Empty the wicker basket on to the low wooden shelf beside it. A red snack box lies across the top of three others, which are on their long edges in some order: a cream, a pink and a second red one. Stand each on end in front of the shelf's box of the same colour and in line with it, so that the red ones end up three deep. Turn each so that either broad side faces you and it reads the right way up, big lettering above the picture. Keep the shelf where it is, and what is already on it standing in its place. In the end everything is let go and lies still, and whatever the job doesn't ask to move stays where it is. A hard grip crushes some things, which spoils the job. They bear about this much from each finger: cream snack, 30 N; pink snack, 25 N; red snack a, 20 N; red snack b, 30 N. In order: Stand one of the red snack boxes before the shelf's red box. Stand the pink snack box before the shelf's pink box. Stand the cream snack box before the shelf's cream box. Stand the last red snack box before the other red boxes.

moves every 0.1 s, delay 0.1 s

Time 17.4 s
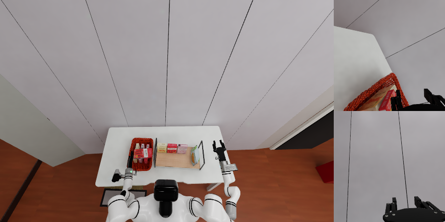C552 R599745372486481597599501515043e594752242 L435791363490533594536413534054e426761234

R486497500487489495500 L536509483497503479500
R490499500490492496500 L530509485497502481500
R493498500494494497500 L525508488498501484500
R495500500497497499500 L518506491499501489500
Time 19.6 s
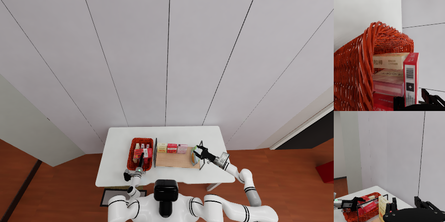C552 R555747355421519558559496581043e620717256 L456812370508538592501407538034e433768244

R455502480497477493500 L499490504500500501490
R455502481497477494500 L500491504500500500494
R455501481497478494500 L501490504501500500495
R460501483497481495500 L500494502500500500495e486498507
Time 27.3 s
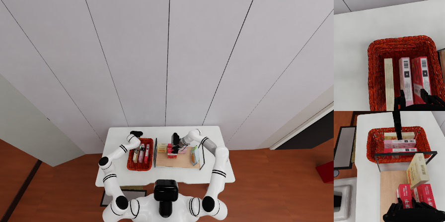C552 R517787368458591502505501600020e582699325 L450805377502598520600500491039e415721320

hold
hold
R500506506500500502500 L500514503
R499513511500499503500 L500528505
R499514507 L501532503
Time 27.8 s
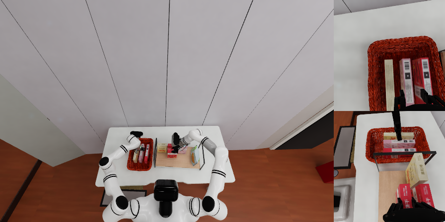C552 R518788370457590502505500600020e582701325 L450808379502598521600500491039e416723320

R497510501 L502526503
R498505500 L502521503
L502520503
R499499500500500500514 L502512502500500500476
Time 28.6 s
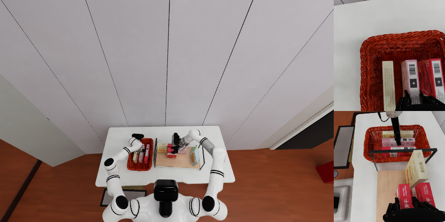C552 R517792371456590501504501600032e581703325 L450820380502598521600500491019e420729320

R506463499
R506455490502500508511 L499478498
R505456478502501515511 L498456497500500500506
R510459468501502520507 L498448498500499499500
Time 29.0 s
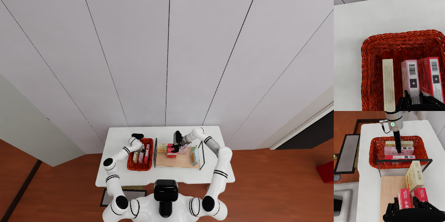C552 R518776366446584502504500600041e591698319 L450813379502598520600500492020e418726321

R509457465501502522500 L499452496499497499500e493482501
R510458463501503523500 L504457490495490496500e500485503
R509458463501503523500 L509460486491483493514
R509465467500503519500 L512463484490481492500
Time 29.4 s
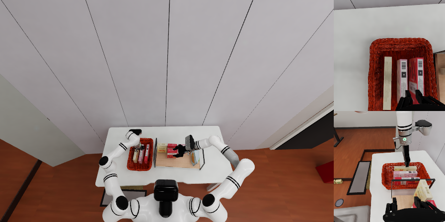C552 R519757351421562504504499600042e610699303 L452795375506599514600493507019e417718322

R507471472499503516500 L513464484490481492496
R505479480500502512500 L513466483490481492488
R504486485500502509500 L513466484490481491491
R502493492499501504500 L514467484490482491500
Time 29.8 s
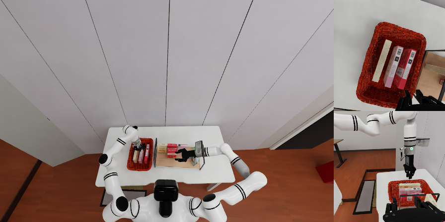C552 R521748343412547506507499600042e617702291 L457783369514599503593486533017e418713323

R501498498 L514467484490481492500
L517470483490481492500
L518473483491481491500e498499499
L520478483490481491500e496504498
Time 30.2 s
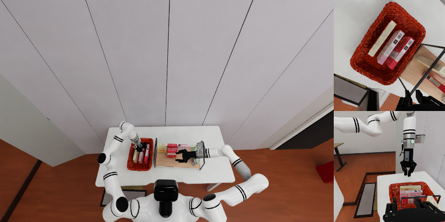C552 R521747342411545507508500600042e618702289 L465769362529596495575481564016e418709323

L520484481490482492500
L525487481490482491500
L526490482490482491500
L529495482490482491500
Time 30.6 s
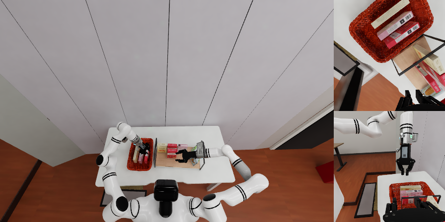C552 R521747341411545507508500600042e618702289 L475763355542590491551484585016e415712322

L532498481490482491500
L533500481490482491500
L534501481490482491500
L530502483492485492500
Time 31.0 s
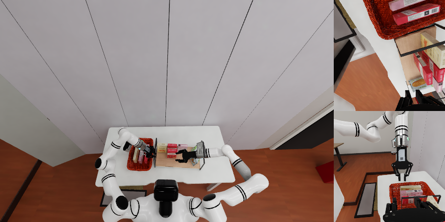C552 R521747341411546507508500600042e618702289 L486763349554584492526492596016e413718320

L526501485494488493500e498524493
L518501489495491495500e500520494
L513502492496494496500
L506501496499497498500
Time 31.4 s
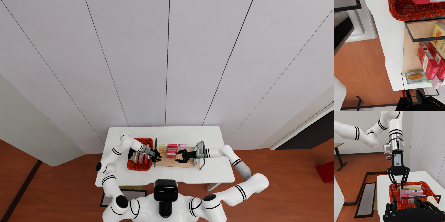C552 R521747341411546507508500600042e618702289 L496763343563578495508500600016e412726317

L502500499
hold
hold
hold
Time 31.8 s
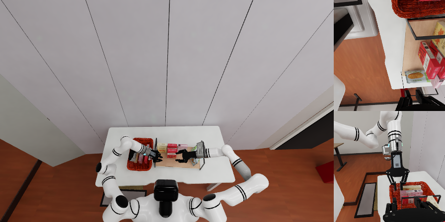C552 R521747341411546507508500600042e618702289 L497763343563578495508500600016e412727317

L495504504502504502520
L490508507504509504520
L484514510506513506514
L480518513509517508500
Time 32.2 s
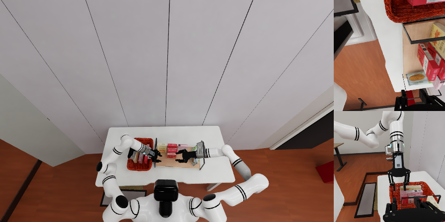C552 R521747341411546507508500600042e618702289 L493766346559581493520494598035e413726318

L478519515509518509500
L479518515509517509500
L479518515509517509500
L479518514509518509500
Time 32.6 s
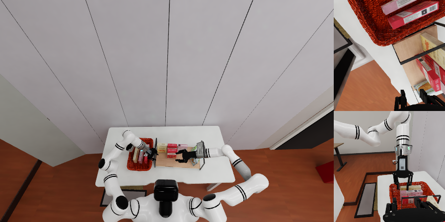C552 R521747341411546507508500600042e618702289 L484775352546589491547485587035e417722321

L480518514509518509500
L480518514509518508500
L479518515509518508500
L479518515509517509500
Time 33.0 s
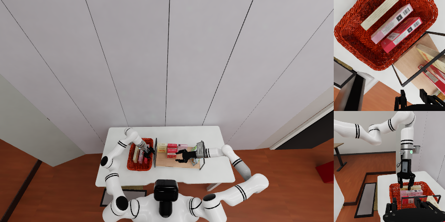C552 R521747341411546507508500600042e618702289 L476782357534594492568481571035e419721323

L479518515510517509500e506504502
L479519516510518508500e504507500
L478521514509518508500
L478521515509518509500
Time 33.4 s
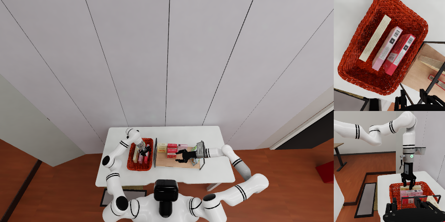C552 R521747341411546507508500600042e618702289 L466790364519598500588483544035e420722323

L478520515509518509500
L479519515509518508500
L479519515509518508500
L478519515510518508500
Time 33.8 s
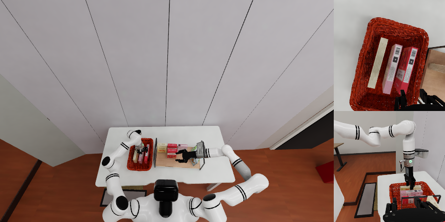C552 R521747341411546507508500600042e618702289 L458797370509599508597489520035e419724322

L481517513509515507500
L483515510507512506500
L488510507505509505500
L491507505503506504500
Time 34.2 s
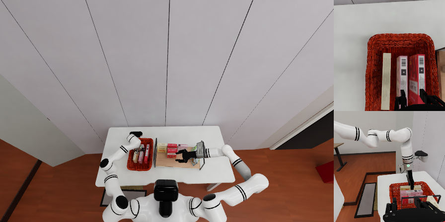C552 R521747341411546507508500600042e618702289 L451804375502598519600498497035e416726319

L495503503502503502500
L498501501
hold
hold
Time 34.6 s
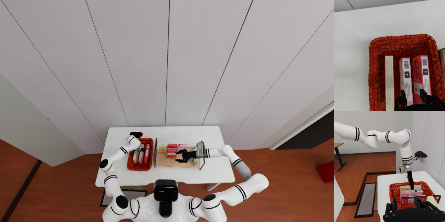C552 R521747341411546507508500600042e618702289 L450805376501598521600500494035e415728319

hold
L500514502500501500500
L501528504
L502532503
L503526503
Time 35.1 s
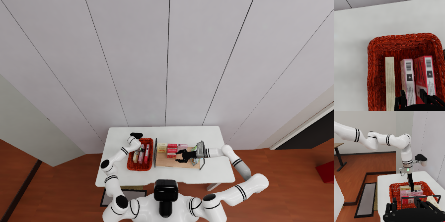C552 R521747341411546507508500600042e618702289 L450811377501598521600501493035e416730318

L502521503
L501519502
L501512501499501500479
L501505500499501500479
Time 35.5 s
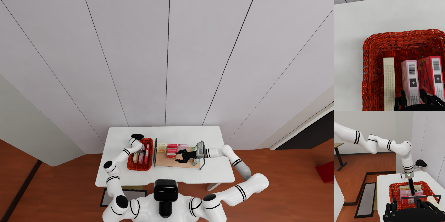C552 R521747341411546507508500600042e618702289 L450819379501598521600500493032e419733318

L502501500500500499486
L503500500500500499495
hold
hold
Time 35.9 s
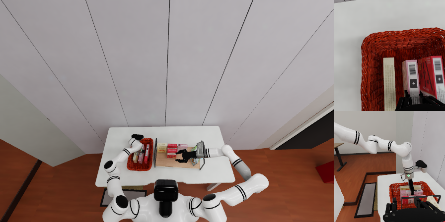C552 R521747341411546507508500600042e618702289 L450820379501598521600500493018e419733318

L500478498
L498457496
L498449498501499500500
L498453496500497500500e495483503
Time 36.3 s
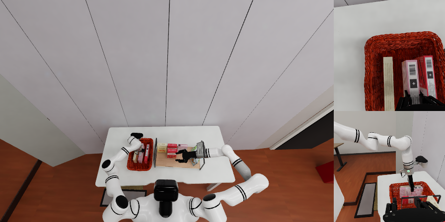C552 R521747341411546507508500600042e618702289 L450810377502598520600499494018e418730319

L504457491495490496500e502485506
L508460487491484493500
L512463485490481492500
L513465485491481492500
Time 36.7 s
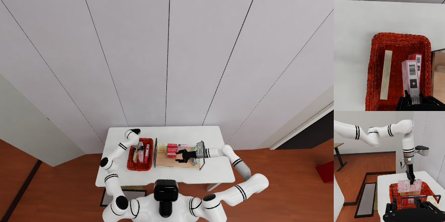C552 R521747341411546507508500600042e618702289 L453791372507599511598491515018e418722322

L513467484490482491500
L512468485490481491500
L513468485490481492500
L514468484490481492500
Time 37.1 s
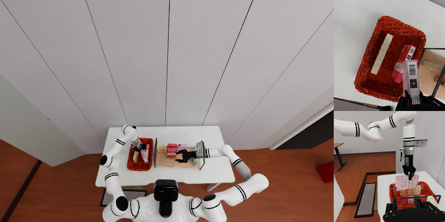C552 R521747341411546507508500600042e618702289 L459778365519598500588483544018e419716323

L516470484490481491500
L517473484490481491500
L520478484490482492500
L522482484491482492500
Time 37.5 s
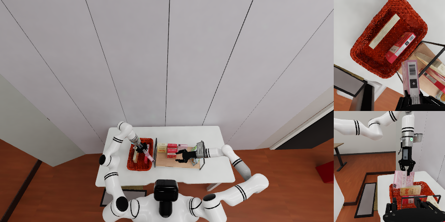C552 R521747341411546507508500600042e618702289 L466767359532594493569482570018e419714323

L525486483491482491507
L526491482490482491500
L529496483490482491500
L532499483490482491500e491517493
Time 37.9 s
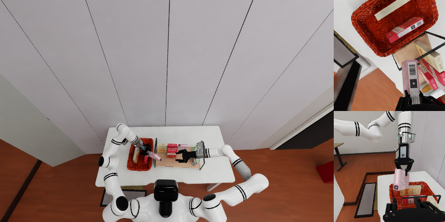C552 R521747341411546507508500600042e618702289 L476763353544589491548485587018e417717322

L533501482490482491500e492520492
L534501483490482491500
L530502485492484492500
L526502486493487492500
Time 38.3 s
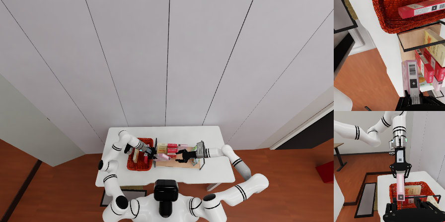C552 R521747341411546507508500600042e618702289 L491763346558581493518495598018e415725319

L518502490495491494500
L513502494496494496500
L507501498499497499500
L503500500
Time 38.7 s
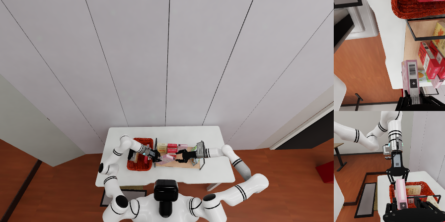C552 R521747341411546507508500600042e618702289 L496763343563577495508500600018e414730317

L500500500
hold
hold
R484509500501500501500
R467517501501500502500
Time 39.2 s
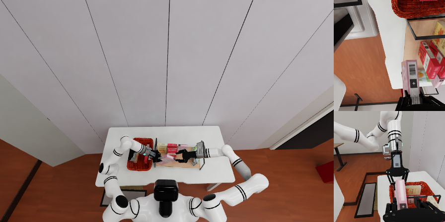C552 R520748342411545508508500600042e618703290 L497763343563577495508500600019e415731317

R468515499501499502495
R477508501501499501495
R489504501500500500475
R495501500500499500478
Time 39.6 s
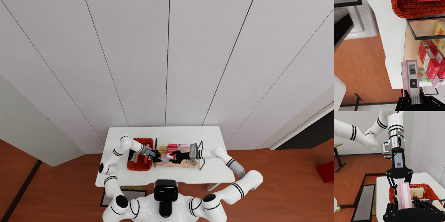C552 R510753342411544507508499600030e616707294 L496763343563577495508500600019e414731317

R499500500500500500486
R499501500
hold
hold
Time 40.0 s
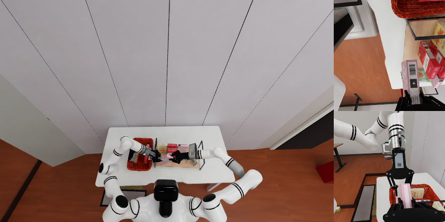C552 R510753342411544507508499600019e616707294 L496763343563578495508500600019e414731317

L500500500499500499521
L500500500499500499521
R512502501500500499500 L491488501500499500515
R525504502500500497500 L482477501
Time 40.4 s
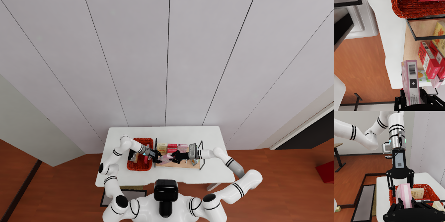C552 R511753342411545506507499600018e616706295 L495762343564577495508500600038e414730317

R533512512499500488500 L475492507505507504500
R534519518498500480500 L474513511510515509500
R533520522500499476500 L475522513511516511500
R532521522500498476507 L476520514511516510500
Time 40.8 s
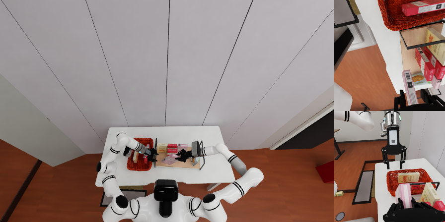C552 R525761347424565505508501600019e613699298 L486763346555583494525490596039e413725318

R533523525500498476500 L475521514511516510500
R534525526499499476500 L475521514511516510500
R527528524499499478500 L475521513511516510500
R519530523499498481500 L475521513511516510500
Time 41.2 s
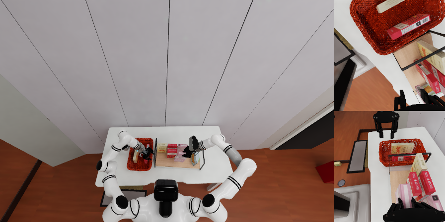C552 R539773357450586503507500600019e605694308 L476772352541591497551480584039e413723319

R508529518500498490500 L475522514512516511500
R500528515500499497500 L474522514512516510500
R498524511 L474522514512516510500
R498520509 L472524514511516510500
